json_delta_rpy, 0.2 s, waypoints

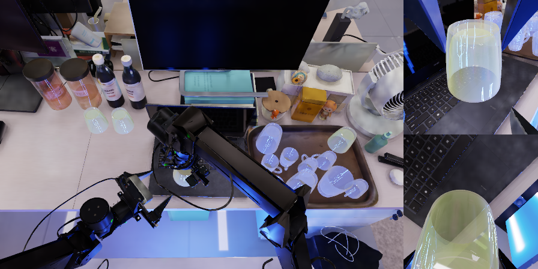R 291 -3 165, 11 1 -99, -76 -64 -9, 61. L 253 69 138, 66 -73 -18, -75 -65 -13, 85. Camera -4 -29 847, 51 -3 -86, -1 -100 2

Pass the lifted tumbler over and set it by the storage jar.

{"right": {"position": {"x": -1.9, "y": 13.4, "z": -1.3}, "rotation": {"roll": 0.3, "pitch": -1.2, "yaw": -0.2}, "grip": 0.22}, "left": {"position": {"x": -2.7, "y": -4.9, "z": 2.4}, "rotation": {"roll": -0.1, "pitch": 0.0, "yaw": 0.3}}}
